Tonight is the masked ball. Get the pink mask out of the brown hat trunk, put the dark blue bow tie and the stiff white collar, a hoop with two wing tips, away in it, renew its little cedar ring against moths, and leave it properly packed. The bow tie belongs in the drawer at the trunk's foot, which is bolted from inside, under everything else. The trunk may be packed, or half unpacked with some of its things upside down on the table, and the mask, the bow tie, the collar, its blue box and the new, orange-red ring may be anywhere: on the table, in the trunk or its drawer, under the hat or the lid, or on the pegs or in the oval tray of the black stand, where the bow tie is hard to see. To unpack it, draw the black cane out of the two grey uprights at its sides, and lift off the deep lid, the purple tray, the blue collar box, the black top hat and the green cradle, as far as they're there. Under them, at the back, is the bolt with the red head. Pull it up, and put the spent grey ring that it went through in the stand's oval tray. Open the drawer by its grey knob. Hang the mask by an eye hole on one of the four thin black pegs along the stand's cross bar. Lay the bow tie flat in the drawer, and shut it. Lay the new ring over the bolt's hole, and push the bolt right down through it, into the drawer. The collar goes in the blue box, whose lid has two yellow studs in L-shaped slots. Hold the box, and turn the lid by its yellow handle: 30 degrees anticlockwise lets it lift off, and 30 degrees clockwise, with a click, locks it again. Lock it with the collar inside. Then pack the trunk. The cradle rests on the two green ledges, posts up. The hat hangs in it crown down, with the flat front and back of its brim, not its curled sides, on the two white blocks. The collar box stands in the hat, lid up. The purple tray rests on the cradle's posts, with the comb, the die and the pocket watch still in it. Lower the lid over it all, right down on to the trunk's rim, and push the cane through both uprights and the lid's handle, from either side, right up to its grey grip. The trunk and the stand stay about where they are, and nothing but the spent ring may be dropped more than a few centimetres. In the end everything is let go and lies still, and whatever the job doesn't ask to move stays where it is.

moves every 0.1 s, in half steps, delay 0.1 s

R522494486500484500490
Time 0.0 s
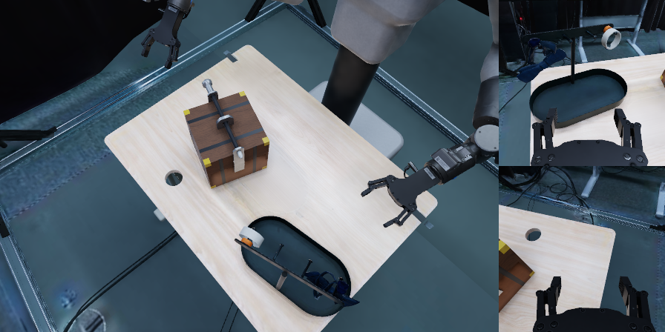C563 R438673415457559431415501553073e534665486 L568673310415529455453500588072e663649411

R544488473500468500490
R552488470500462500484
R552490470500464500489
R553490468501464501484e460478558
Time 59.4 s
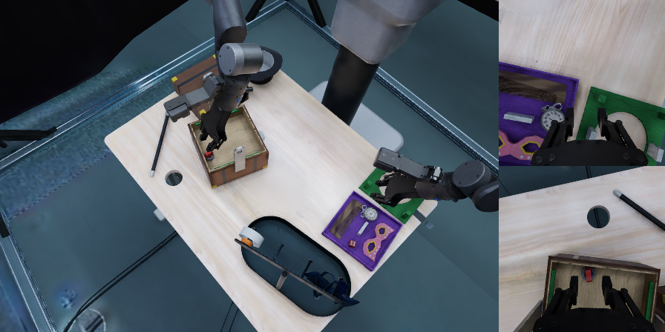C563 R474687358463591479450499587030e480614450 L580704337460586531544489589031e666596337

L462502530507490499500
L448502536510482498500
L435500546511482500500
L464504531507490499500
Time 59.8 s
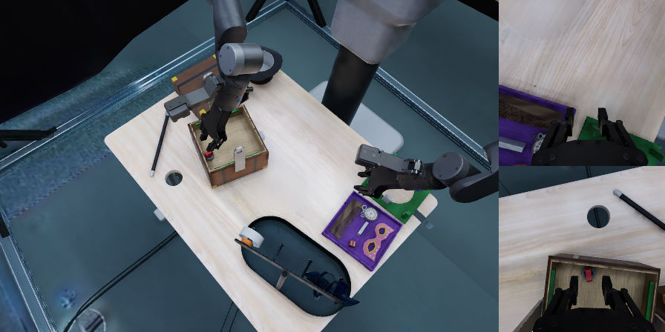C563 R475687358463591479450499587030e480614450 L570704343456584531533483593031e662598334

L464502531507490499505
L449502534510482498505
L437502544511482500500e469530483
L459502530507490501500e483524492
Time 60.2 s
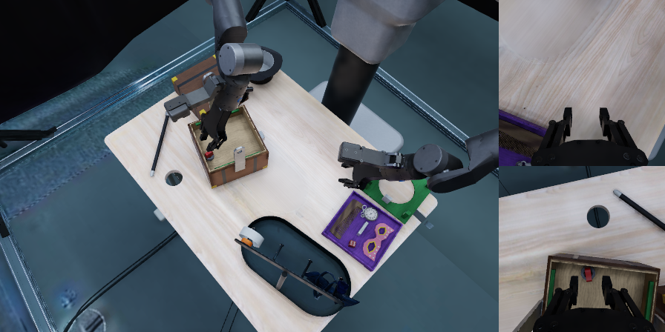C563 R474687358463591480450499587030e480614450 L560704349453583531522477595036e656600330

R500512500499496499494 L462502533508490500500
R503522500499492499494 L448502536508482500500
R503530503500488500500 L435500546510482501500
R503522503500492500500 L462500533508490500500
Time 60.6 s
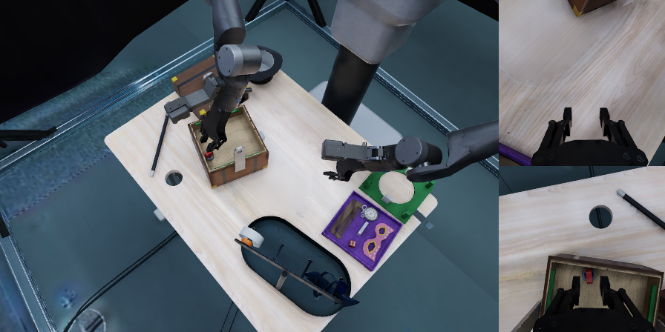C563 R475690358465591476446501584025e480615451 L549705356449580531510470595036e650606328

R501520504501494499500 L461500529508490500506
R503520500500494500500 L447502532508482500506
R501524501500494500500 L435500543510480501500
R500518503 L459500530507490501500
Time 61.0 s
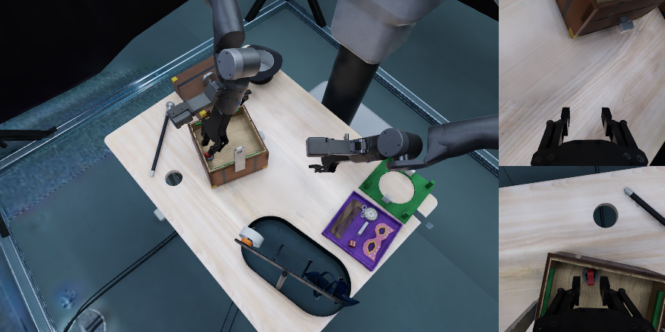C563 R475693358466590475442501582025e480616452 L540705361446579529499465594041e644610326

R499514504 L459500530507490501500e476532502
R499514501 L447500532510482498500e467542502
R501518501 L437500544511480500500
R501514501 L459500530507488501500
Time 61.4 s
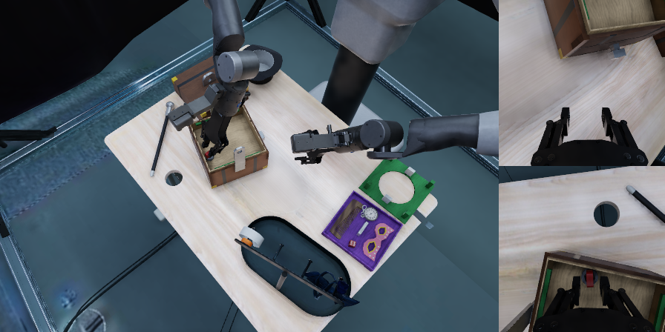C563 R475696358466591475442501582025e480617452 L530705367443577527488459591041e637617326

R503512500 L459500530507488501506
R500514500 L448502530508482500506
R501516499 L440498542511482500500
R501512501 L459500527508488500500
